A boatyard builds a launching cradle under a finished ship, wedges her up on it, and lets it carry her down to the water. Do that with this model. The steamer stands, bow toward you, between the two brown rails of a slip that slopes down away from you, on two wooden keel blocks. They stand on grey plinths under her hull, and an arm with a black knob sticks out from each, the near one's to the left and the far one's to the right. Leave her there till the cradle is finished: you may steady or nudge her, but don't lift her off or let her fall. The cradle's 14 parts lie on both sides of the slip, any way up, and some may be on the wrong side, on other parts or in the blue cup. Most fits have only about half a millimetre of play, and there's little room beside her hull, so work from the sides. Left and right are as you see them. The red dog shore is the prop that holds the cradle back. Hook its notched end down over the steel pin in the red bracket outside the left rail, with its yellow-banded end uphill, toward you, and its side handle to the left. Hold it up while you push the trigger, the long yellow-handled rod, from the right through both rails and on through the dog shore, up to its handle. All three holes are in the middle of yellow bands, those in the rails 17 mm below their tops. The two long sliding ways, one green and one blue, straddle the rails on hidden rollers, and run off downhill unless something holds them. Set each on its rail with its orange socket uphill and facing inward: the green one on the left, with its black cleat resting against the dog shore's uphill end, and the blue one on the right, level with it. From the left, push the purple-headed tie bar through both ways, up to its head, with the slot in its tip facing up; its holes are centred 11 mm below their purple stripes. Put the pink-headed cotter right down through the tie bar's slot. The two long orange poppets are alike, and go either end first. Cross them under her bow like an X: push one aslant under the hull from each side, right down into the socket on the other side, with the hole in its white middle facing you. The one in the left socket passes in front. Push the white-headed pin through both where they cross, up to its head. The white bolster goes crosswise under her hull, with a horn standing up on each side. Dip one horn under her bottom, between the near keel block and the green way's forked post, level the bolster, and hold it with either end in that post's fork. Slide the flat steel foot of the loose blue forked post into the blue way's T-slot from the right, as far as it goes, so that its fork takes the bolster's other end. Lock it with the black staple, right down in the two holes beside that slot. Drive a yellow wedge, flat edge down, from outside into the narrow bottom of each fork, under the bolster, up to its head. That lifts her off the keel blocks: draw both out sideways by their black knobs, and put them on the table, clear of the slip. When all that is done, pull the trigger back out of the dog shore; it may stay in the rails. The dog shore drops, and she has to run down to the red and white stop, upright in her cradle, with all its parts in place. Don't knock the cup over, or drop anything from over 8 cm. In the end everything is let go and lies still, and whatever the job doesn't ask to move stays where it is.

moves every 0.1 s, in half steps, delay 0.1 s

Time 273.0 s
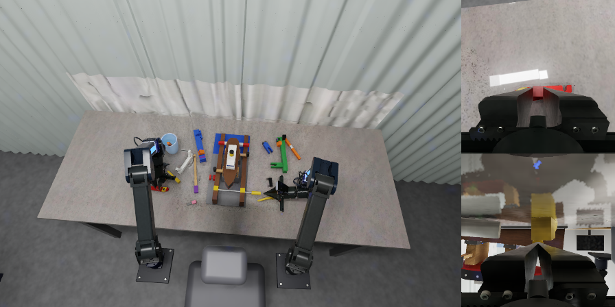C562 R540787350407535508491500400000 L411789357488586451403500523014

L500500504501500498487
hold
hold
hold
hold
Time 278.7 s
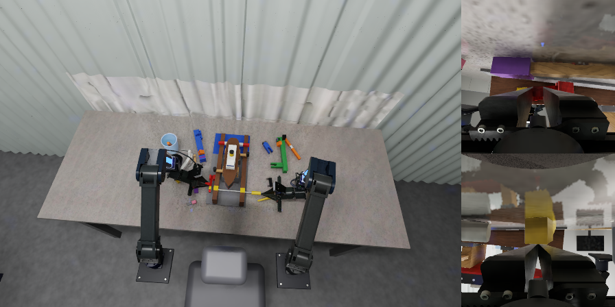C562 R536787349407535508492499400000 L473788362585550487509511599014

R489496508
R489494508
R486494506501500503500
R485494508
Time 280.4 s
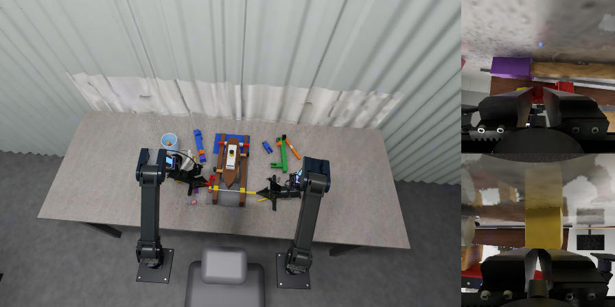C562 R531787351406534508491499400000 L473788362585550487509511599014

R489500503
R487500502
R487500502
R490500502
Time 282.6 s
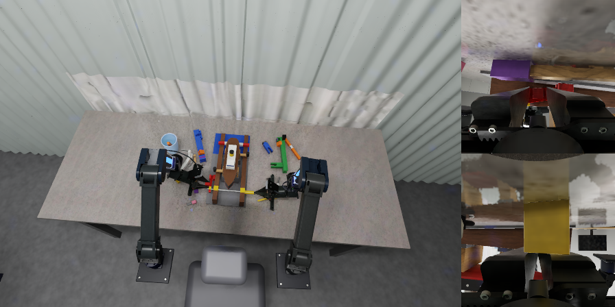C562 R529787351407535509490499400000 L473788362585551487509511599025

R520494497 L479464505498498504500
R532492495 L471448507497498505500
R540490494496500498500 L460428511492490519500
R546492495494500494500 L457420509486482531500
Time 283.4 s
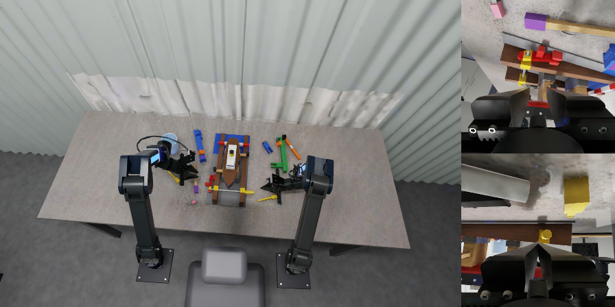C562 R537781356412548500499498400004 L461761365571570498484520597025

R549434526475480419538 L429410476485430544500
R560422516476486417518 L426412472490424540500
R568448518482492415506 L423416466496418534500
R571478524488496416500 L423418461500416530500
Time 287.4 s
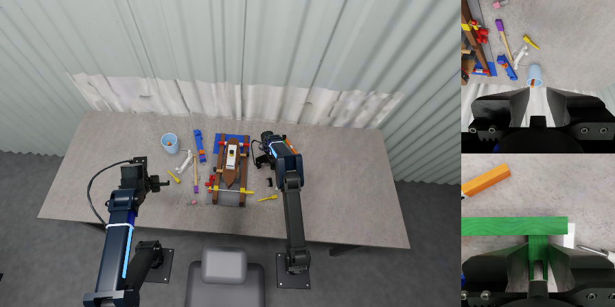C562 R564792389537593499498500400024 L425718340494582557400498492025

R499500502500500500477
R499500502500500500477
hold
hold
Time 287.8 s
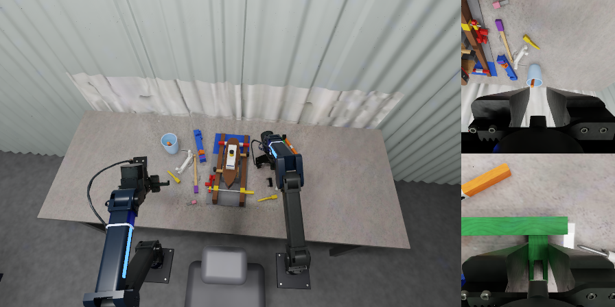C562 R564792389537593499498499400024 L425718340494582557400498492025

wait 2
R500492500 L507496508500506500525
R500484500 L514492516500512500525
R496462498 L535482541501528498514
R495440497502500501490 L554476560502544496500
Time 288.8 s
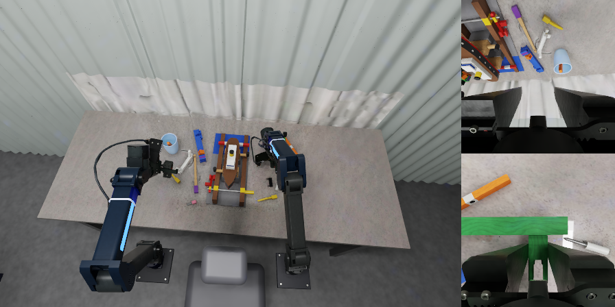C562 R561779386536593500497501400024 L439712357517580557404501527048

R440400473524510502490 L597484574511562492500
R444402468526512502490 L599486569514562491500
R442408460527514505490 L602490563516564491500
R441414457527514505490 L605494563516564491500
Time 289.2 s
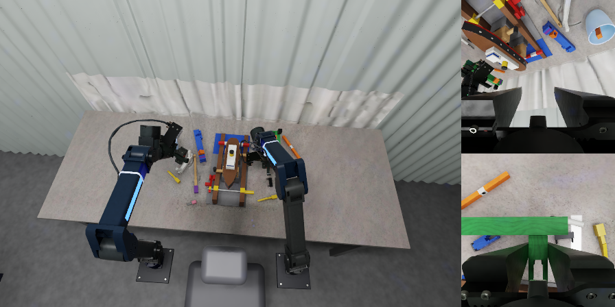C562 R549763379534594509493511401024 L456709372540575552420502560048

R431426454528514508490 L608500557519562490500
R426436452529514509490 L609504551520562488500
R429444451528514511490 L612508544521562486500
R433448451527514512490 L613514540522562484500
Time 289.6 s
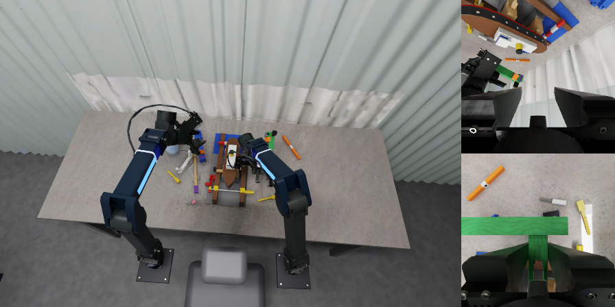C562 R535752368530594518487523404024 L475709383562567541447497585048

R447454458526514511490 L615522532525562484500
R458460464521512511490 L616524525525562484500
R476468481519510508490 L614530515526562480500
R485474490515508506490 L613536508526560477500
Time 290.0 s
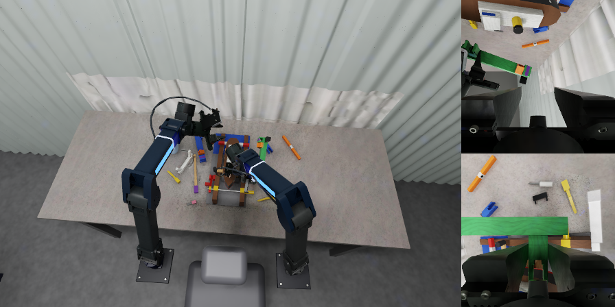C562 R524747358524593526481531407024 L496713391580555524480486597048

R495480502512506502490 L605542499526556477500
R501484507509504500490 L600544492524554476500
R503484511509504500490 L583538485521546477500
R503484511509504500490 L568538482518540480500
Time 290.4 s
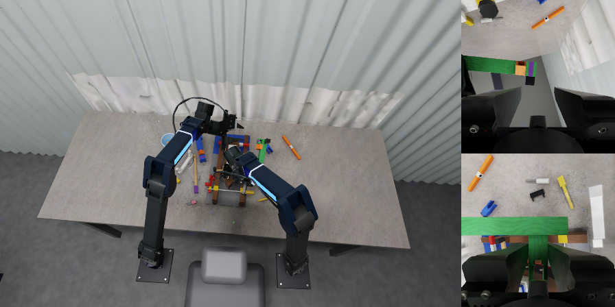C562 R523746356523593527479532408024 L516720392591542503510471595048

R503484511510504498490 L544526485512528486500
R503484511510502498490 L527520487506518489500
R503486511508502498490 L510512490501510494500
R504490509505502498490 L504510493497506496500
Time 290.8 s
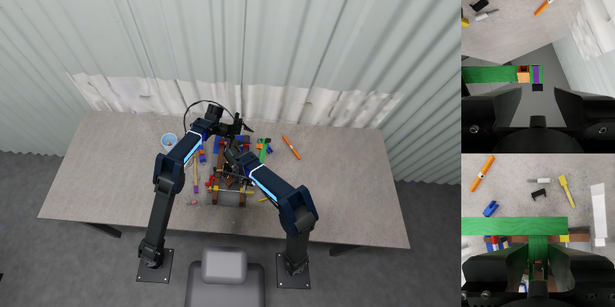C562 R523745357523593529478534409024 L524724390593535493521462590048

R503496504 L501510494496504498500
L499510493495504497500
L500512491494504499500
L500512491494504499500
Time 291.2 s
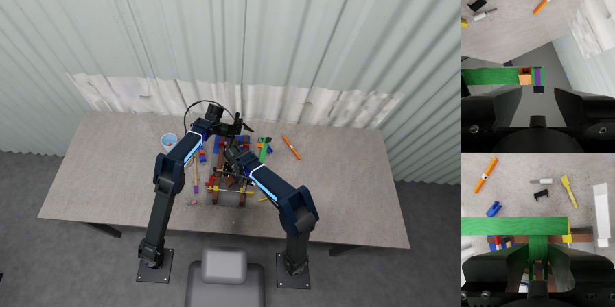C562 R523744357524592530477536409024 L524724390594534493521461589048

L498510495
L499506497
hold
hold
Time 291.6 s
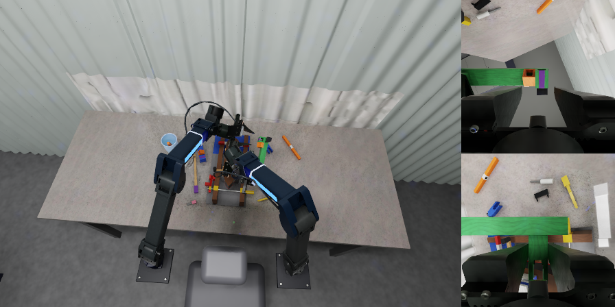C562 R523744358524592531477536409024 L524725390594534491522463590048

hold
L507504499
L514508499
L530514498
L543520496
L542520498
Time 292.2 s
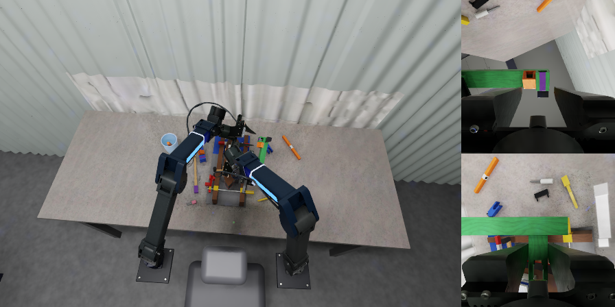C562 R523744358524592531477536409024 L527727389594533490523462590048

L536516501498496504500
L522510505
L513508505
L507504504
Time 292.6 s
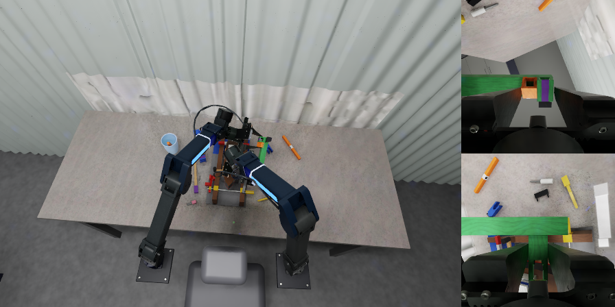C562 R523744358524592531477536409024 L533729388594534489523463590048

L504502505
L503502504502498501460
L503502504502498501460
L502504505502496501460
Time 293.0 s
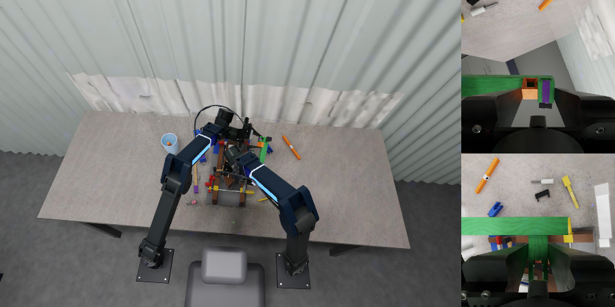C562 R523744358524592531477536410024 L533729388594534489523464590045

L502504505502496501460
L502504505503496504460
L499502506
L500500504
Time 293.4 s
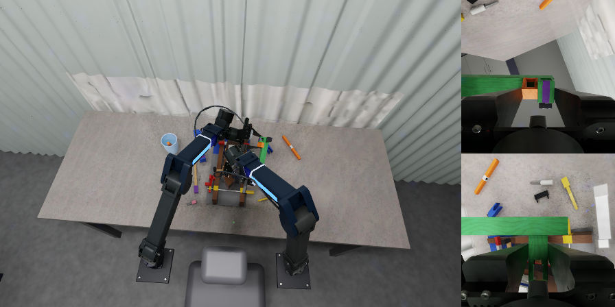C562 R524744357524592531477536410024 L533730388594533489523464590045

L500500504
L500502504
hold
hold
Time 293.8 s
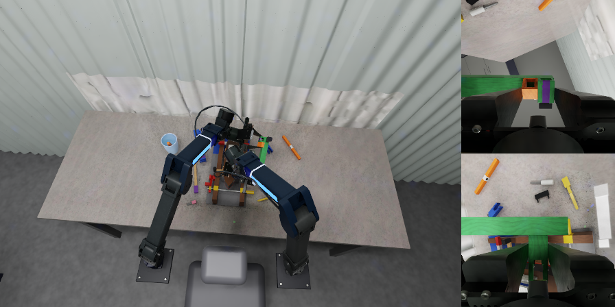C562 R524744358524592531477536410024 L534730388594534490523464590045

hold
hold
R500500500500500500515
R500500500500500500515
R500500500500500500513
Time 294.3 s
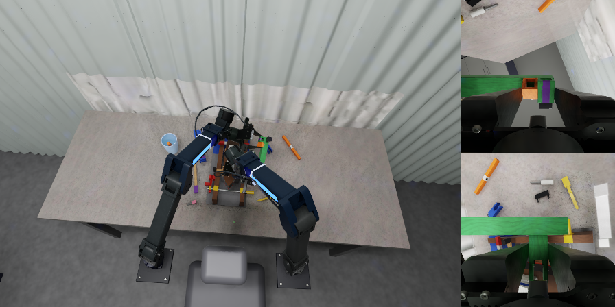C562 R524743358524592532477537410030 L533731389593537493521463591045

R499508493 L505482482495510488490
R500510491494498499500 L507480479495512488490
R500510491494498499500 L507482483496510491490
R499508493 L504484488497508494490
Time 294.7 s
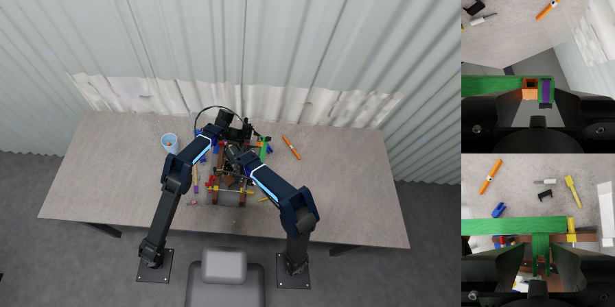C562 R524743359524591532476538411037 L533732390593537494521463590045

R500504496 L502492492497504496490
L501500494
L501504498
hold
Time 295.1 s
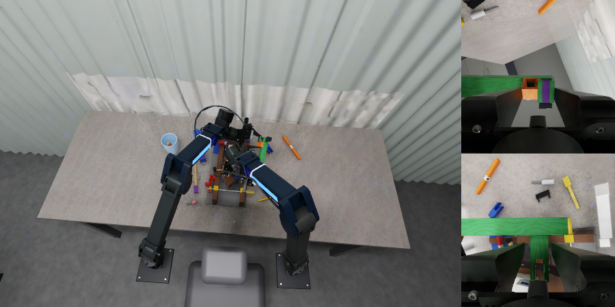C562 R524744358524592531477536410037 L533730389593535491522464590045

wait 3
R499494497
R498488495
R496474491
R492458489
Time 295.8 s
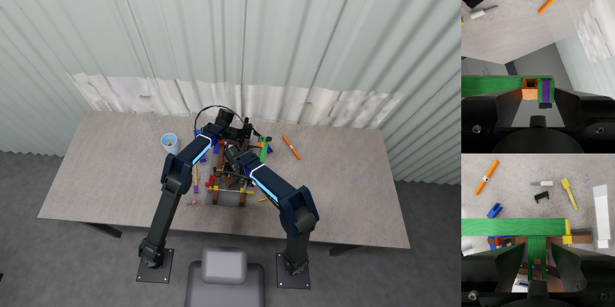C562 R524743357525592530478535409037 L533730389593535491522464590045

R491452486
R494456486
R498468487
R499476493
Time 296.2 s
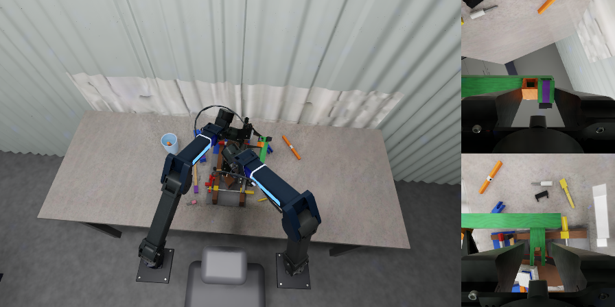C562 R522736355524592530478536409037 L533730389593535491522464590045

R502486496
R502490501
R501494503
R501494503
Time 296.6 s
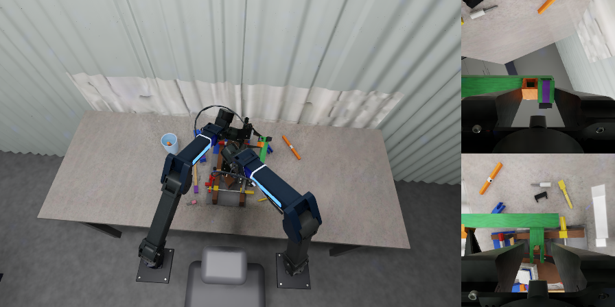C562 R522734354524592530478535409037 L533730389593535491522464590045

R501494503
R501494503
R501494503
R502496501
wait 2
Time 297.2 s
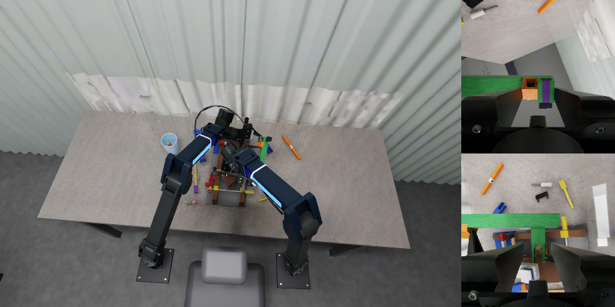C562 R522733354524592531477536410037 L533730389593535491522464590045

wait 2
R511498501501504503500
R522498505503510504500
R552490509504524509500
R578488515506538514500
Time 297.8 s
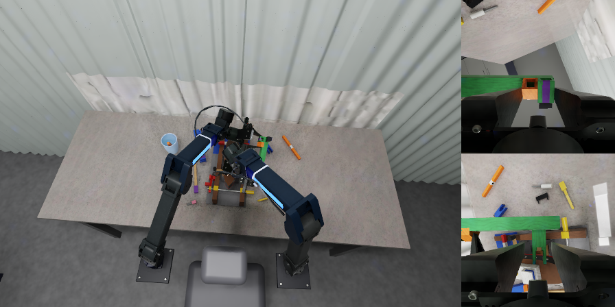C562 R525733354524592531473537411037 L533730389593535491522464590045

R601484511508548518500
R605484506509550521500
R607482498511552522500 L492492502
R608482494514554521500 L483482507
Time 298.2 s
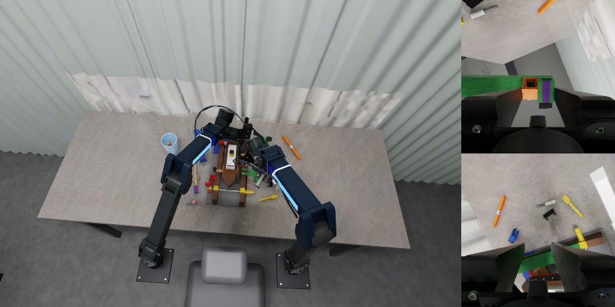C562 R544729356524593528445537426037 L533730389593535491522464590045

R606484484516556520500 L455458512
R604484479516556520500 L432436516502502501490
R602484470519556519500 L416416509
R600484465519556519500 L407406505
